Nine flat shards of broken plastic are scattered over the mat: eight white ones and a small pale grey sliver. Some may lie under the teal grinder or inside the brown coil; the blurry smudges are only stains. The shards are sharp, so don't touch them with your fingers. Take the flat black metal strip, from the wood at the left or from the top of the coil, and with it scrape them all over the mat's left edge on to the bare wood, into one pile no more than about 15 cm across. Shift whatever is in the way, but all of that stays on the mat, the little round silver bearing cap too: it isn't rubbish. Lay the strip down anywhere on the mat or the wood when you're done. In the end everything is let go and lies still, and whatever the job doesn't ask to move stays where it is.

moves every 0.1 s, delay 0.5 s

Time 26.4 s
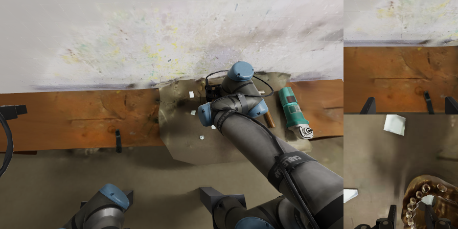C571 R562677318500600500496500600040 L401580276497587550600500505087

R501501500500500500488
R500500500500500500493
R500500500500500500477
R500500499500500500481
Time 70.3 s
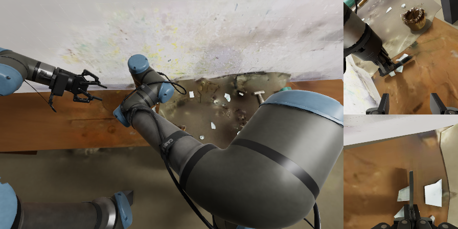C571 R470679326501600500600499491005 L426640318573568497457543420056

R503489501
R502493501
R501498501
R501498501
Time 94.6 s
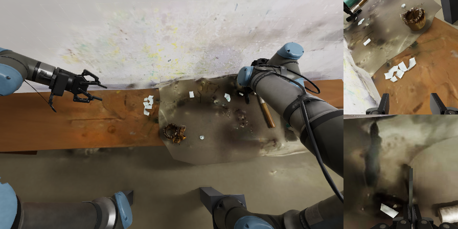C571 R614680344500600500600500503005 L426640318573568497457543420056

R499498500
R496498500
R493498500
R488498501
R485499500
R485499501
R484498501
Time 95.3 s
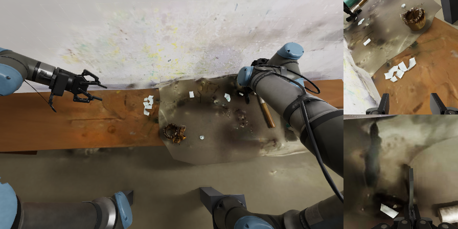C571 R614680344500600500600500503005 L426640318573568497457543420056

R484498501
R484498500
R485499500
R484499501
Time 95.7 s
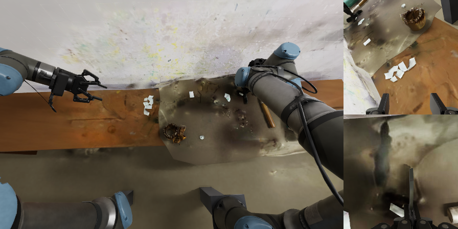C571 R609680343500600500600500503005 L426640318573568497457543420056

R484498501
R484498501
R484498500
R484499501
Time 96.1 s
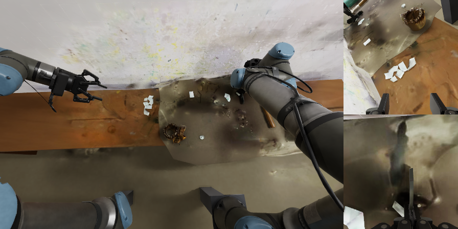C571 R604680343500600500600500503005 L426640318573568497457543420056

R484499501
R484499501
R484499500
R484499500
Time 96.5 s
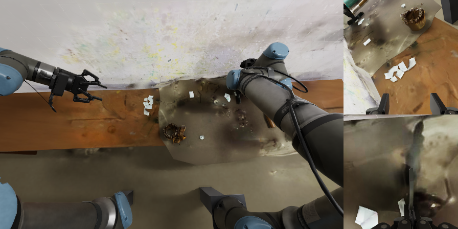C571 R599680343500600500600500503005 L426640318573568497457543420056

R483499500
R484498500
R484499500
R484499500
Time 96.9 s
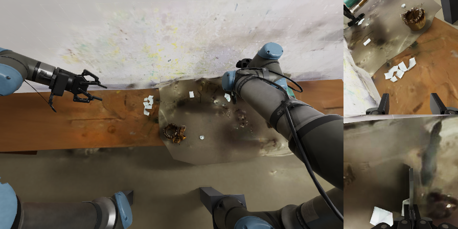C571 R593680343501600500600499503005 L426640318573568497457543420056

R485499501
R484499500
R484499500
R484499500
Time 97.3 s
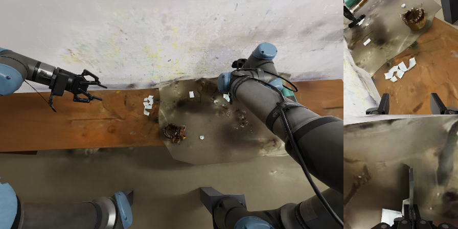C571 R588680343501600500600499503005 L426640318573568497457543420056

R484499501
R484499501
R484499500
R484499500
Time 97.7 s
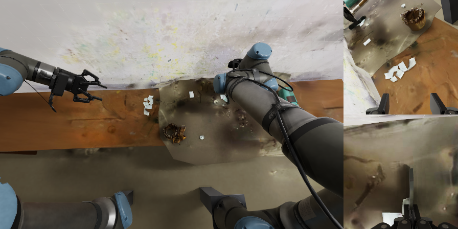C571 R583680343501600500600499503005 L426640318573568497457543420056

R483499500
R484499500
R485499500
R484499500
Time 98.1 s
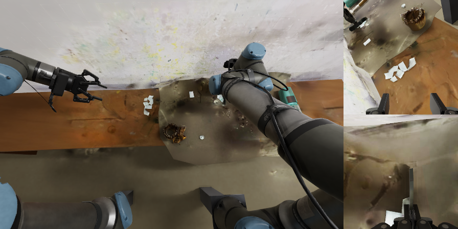C571 R577681343501600500600499503005 L426640318573568497457543420056

R484499500
R484499500
R484499500
R484499500
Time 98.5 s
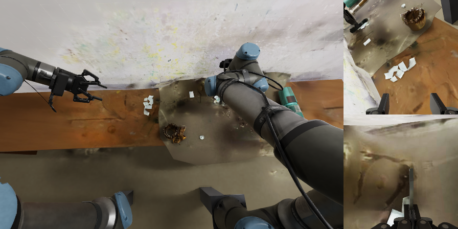C571 R572681343501600500600499503005 L426640318573568497457543420056

R484499500
R484499500
R484499500
R484499500500498501495
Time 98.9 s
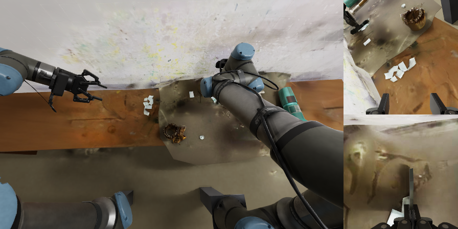C571 R567681342501600500600499503005 L426640318573568497457543420056

R483499500500496501495
R484499500500495500495
R484499500500494500495
R484499500500493500495
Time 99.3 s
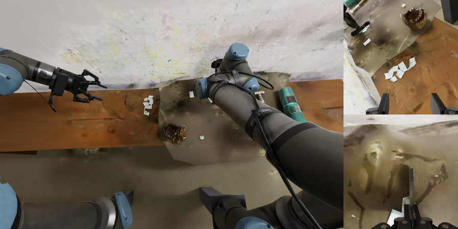C571 R561681342501600500600499503005 L426640318573568497457543420056

R485499500500493500495
R484499499500493500495
R484499499500493500495
R484499499500494500495
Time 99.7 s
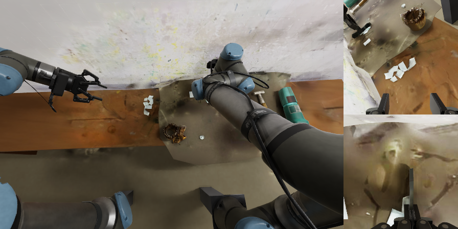C571 R556681342500600500600500508005 L426640318573568497457543420056

R485499498500495500495
R485499498500495500495
R485499498501495500495
R486499498501496500495
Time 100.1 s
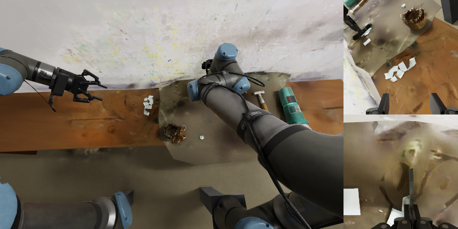C571 R551680341500600500599500517005 L426640318573568497457543420056

R487499498501497500495
R487499497500497500495
R489499497500497500495
R490499498
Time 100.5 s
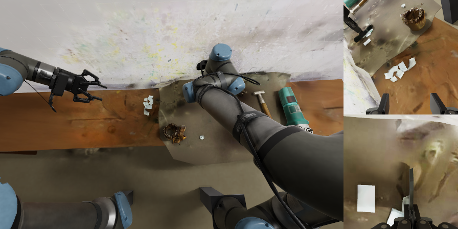C571 R546681340500600499597500523005 L426640318573568497457543420056

R491499498500498501495
R491499498
R492499498500498500495
R492499498
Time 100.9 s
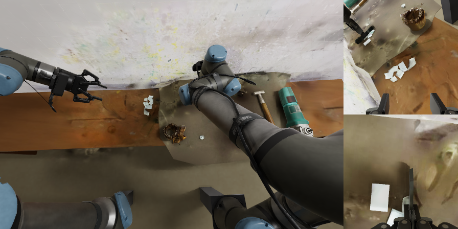C571 R541681339501600500597499526005 L426640318573568497457543420056

R493499498
R494499499500499501495
R495498499
R495498499
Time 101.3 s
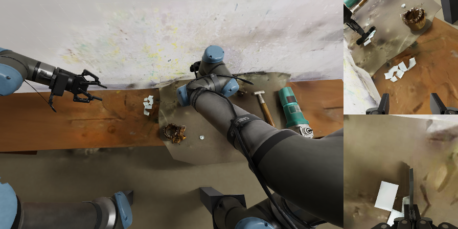C571 R539681339500600500596500528005 L426640318573568497457543420056

R496499499
R496499499500499500495
R496499499
R496499499
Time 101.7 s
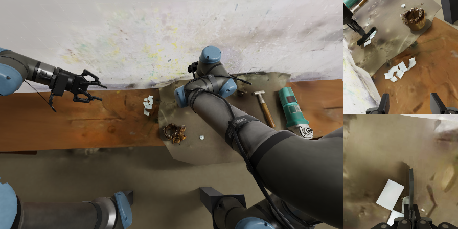C571 R537681338500600500596500529005 L426640318573568497457543420056

R496499499
R496498499
R496498499
R496499499500499500495
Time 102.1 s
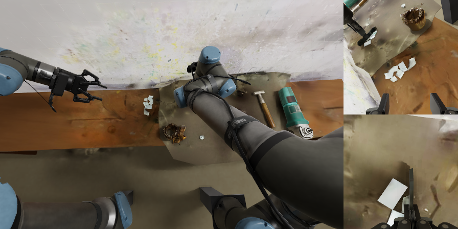C571 R536681338500600500595500530005 L426640318573568497457543420056

R496499499
R496499499
R497499499
R497499499
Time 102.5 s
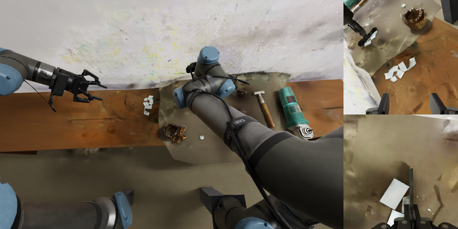C571 R535681337500600500595500530005 L426640318573568497457543420056

R497499499
R497499500
R499498500
hold
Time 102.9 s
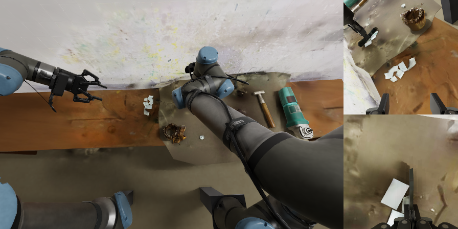C571 R534681337500600500595500531005 L426640318573568497457543420056

hold
hold
R493499499500498500495
R488499497
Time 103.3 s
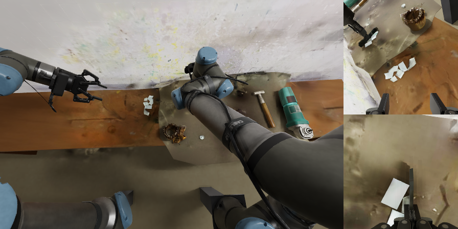C571 R533680337500600500595500531005 L426640318573568497457543420056

R485500496
R486500496500499500495
R485500495
R486500495500498500495
R486500494
R485500495
R485501495
R486501495
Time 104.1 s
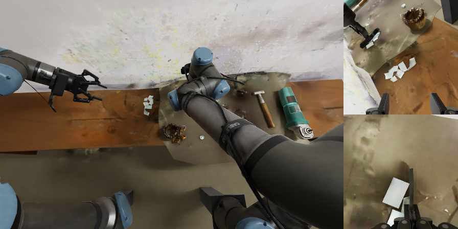C571 R528680335500600500594500533005 L426640318573568497457543420056

R485501495
R486501495
R485501494
R485501494
